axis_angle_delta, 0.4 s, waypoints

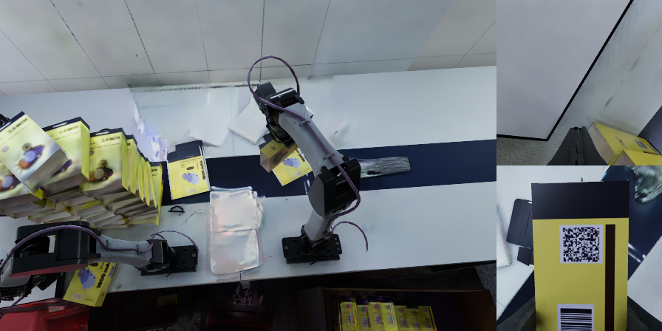R 325 -190 245, 24 -34 -91, -80 -59 1, 44. L 10 628 57, 38 28 -88, 66 59 47, 0. Camera -145 -22 968, 46 -3 -89, -8 -100 -1

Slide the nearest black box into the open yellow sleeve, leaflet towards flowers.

right position: 0.0 0.0 0.0; rotation: -0.95 0.04 0.31 0.2; gripper: 3.3
left position: -0.5 1.1 -2.0; rotation: 0.70 -0.04 0.71 2.7
